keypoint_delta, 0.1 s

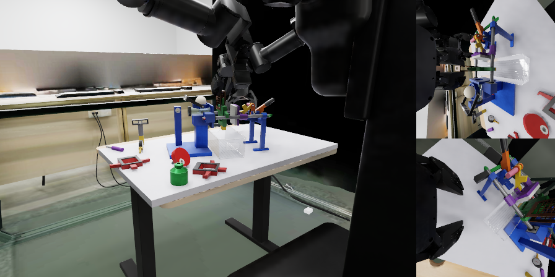R 146 246 1177, -5 90 -44, -89 16 42, 76. L 53 99 995, -16 71 68, -97 0 -24, 18. Camera 313, 0 26 96, 100 0 0

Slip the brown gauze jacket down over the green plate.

R500500500504499498496500502 L504503487517500504482500496
